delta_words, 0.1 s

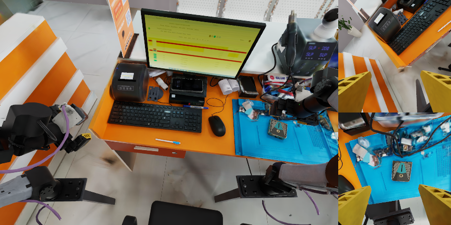R 475 582 333, 5 97 22, 95 2 -31, 93. L -307 507 260, 25 71 66, 66 37 -65, 93. Camera 707, 1 86 52, 100 -1 0

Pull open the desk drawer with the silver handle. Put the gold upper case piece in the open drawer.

R right 21 down 45 away 4 tipnear 4 cw 6 L right 57 down 18 near 12 tipaway 13 cw 12 tipleft 2
